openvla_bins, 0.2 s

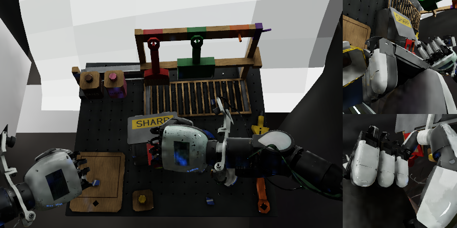R 13 63 758, -19 45 87, 98 4 20, 17, tips 52 100 73, 53 58 77, 28 80 14, 41 79 -2, 54 79 -14. L -240 136 716, 1 43 90, 89 -41 19, 46, tips 38 -110 75, 38 -37 78, 23 -73 15, 37 -72 0, 53 -72 -12. Camera 851, -2 -43 -90

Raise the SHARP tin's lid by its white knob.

126 112 121 116 128 125 0 128 128 128 128 128 128 128 128 128 128 128 128 128 128 128 128 128 128 128 128 128 0 128 128 128 128 128 128 128 128 128 128 128 128 128 128 128
